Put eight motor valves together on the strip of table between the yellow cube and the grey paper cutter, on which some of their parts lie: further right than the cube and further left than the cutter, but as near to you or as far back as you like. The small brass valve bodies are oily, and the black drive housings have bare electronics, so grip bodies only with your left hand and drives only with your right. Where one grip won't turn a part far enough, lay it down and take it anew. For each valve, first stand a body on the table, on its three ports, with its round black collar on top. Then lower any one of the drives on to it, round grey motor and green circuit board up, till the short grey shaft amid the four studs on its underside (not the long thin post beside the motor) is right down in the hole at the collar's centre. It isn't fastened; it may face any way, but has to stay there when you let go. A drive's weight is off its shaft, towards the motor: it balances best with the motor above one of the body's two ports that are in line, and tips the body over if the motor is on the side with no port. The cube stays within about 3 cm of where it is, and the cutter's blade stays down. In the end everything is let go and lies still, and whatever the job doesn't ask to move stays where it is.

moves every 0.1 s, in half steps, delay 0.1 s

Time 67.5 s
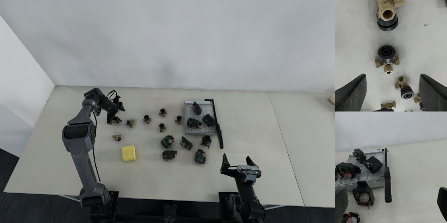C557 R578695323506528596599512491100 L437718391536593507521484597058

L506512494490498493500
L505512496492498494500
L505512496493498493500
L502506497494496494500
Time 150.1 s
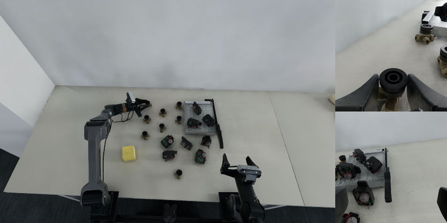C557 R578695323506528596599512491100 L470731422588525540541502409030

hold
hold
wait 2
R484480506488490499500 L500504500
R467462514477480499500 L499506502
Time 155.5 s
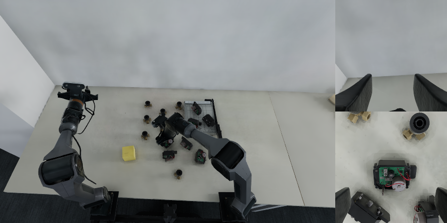C557 R502716358489598518573496568093 L397667400478532592595529513045

L472520423483478493500
L471522408481474492500
L476518428484480494500
L483524428484482492500
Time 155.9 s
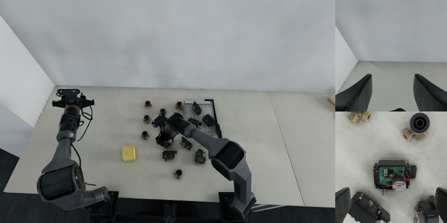C557 R502716358489598518573496568093 L393668390470537588594527520045

L488528422482482490500
L489534408481482489500
L490530428484486492500
L496534430482488490500
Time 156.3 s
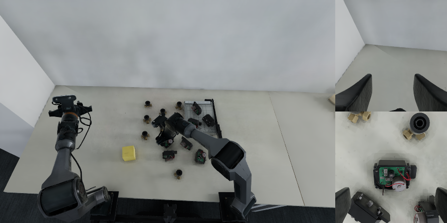C557 R502716358489598518573496568093 L392670377464545581593523529045

L504538423482486488500
L507542411480486487500
L504536430482488490500
L507538432483490489500
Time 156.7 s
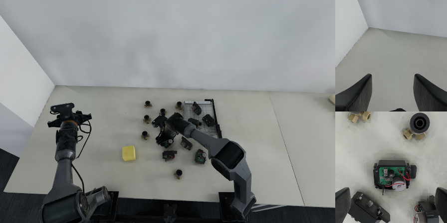C557 R502716358489598518573496568093 L393673366462553576592519534045

L515542428483492486500
L521548415481492485500
L516540436483494489500
L521542437483494486500
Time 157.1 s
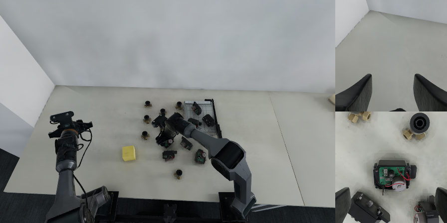C557 R502716358489598518573496568093 L395678356463560571592514536045

L526546433484496484500
L531550425482496483500
L526544440485498487500
L525540449485498487500
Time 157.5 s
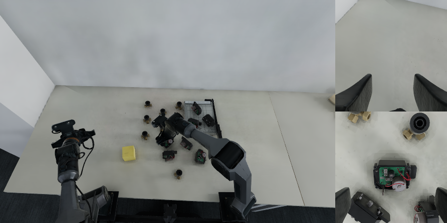C557 R502716358489598518573496568093 L400683346467567566592509538045

L523536455488500489500
L522534457487500491500
L520532463488500492500
L517528468488500492500
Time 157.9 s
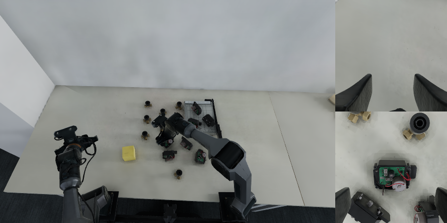C557 R502716358489598518573496568093 L403686341470571564592505538045

L513524473490500493500
L512524475492500494500
L510522475491500496500
L510522475491500496500
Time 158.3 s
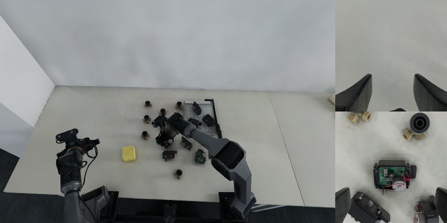C557 R502716358489598518573496568093 L406688338473573562593502538045

L510522475491500496500
L507520478492500497500
L504518483492500497500
L502516487493500500500
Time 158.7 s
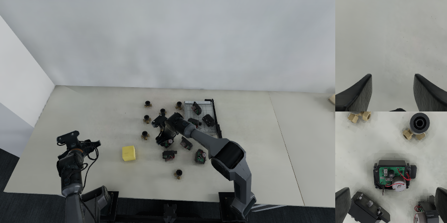C557 R502716358489598518573496568093 L407689336474574562593501538045

L501514488493500500500
L499514487493500500500
L499514487493500500500
L499510490494500501500
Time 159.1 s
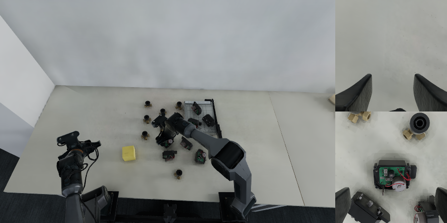C557 R502716358489598518573496568093 L407690336475575561593501538045

L500506493
L499502497
hold
hold
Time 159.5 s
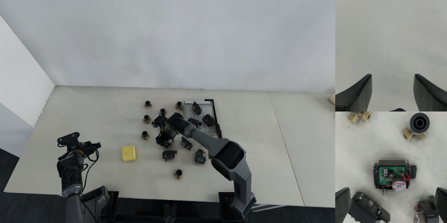C557 R502716358489598518573496568093 L407691335474576559592502538045

hold
hold
R497526505
R493554510499500502500
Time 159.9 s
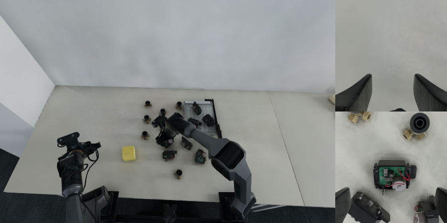C557 R502716358489598518573496568093 L407691335474576559592502539045

R495578511
R495588511
R496564507
R496546507
